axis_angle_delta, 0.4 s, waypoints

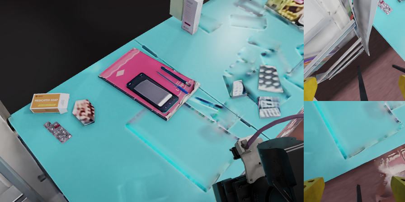R 273 -229 143, 56 16 -81, 26 -97 -1, 77. L 273 351 307, 43 -1 -90, -1 -100 1, 94. Camera 68 -33 698, 61 -4 -79, -7 -100 0

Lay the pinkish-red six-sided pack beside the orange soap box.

right position: -2.1 -1.5 -0.7; rotation: -0.48 0.87 -0.09 2.5; gripper: 7.9
left position: 0.0 0.0 0.0
